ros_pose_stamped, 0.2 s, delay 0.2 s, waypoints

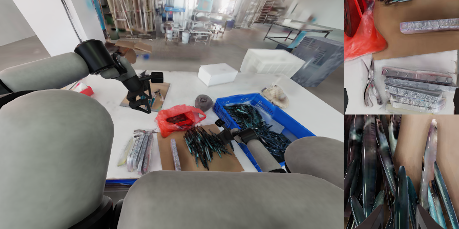R 475 -255 38, 38 31 -87, 61 -79 -2, 28. L 429 149 356, 4 -42 -91, -100 -10 0, 89. Base. Camera 65 62 676, 69 -2 -72, 1 -100 4
right_pose: {position: {x: 0.4754, y: -0.2548, z: 0.0381}, orientation: {x: -0.917, y: -0.307, z: -0.239, w: 0.091}}
right_gripper: {position: 0.0277}
left_pose: {position: {x: 0.4288, y: 0.1494, z: 0.3563}, orientation: {x: 0.723, y: -0.656, z: 0.160, w: 0.144}}
left_gripper: {position: 0.0889}
base: {forward: 0.0000, left: 0.0000, turn_left: 0.000}

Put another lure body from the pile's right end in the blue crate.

right_pose: {position: {x: 0.4764, y: -0.2558, z: 0.0318}, orientation: {x: -0.917, y: -0.306, z: -0.241, w: 0.089}}
right_gripper: {position: 0.0286}
left_pose: {position: {x: 0.4285, y: 0.1497, z: 0.3554}, orientation: {x: 0.724, y: -0.656, z: 0.158, w: 0.146}}
base: {forward: -0.0001, left: -0.0002, turn_left: 0.000}
